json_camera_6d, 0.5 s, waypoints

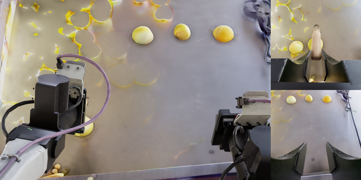R 213 64 817, -2 -68 74, 100 0 2, 48. L -143 55 856, 12 -29 95, 99 15 -8, 23. Camera 852, 2 -57 -82
{"right": {"position": [0.213, 0.064, 0.817], "rotation": [0.015, -0.737, -0.676, 1.000, -0.003, 0.025], "gripper": 0.048}, "left": {"position": [-0.143, 0.055, 0.856], "rotation": [0.121, -0.944, -0.307, 0.985, 0.152, -0.079], "gripper": 0.023}}

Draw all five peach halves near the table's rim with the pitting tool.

{"right": {"position": [0.213, 0.064, 0.817], "rotation": [0.015, -0.736, -0.677, 1.000, -0.003, 0.025], "gripper": 0.047}, "left": {"position": [-0.101, -0.005, 0.895], "rotation": [0.036, -0.821, -0.570, 0.999, 0.042, 0.003], "gripper": 0.000}}
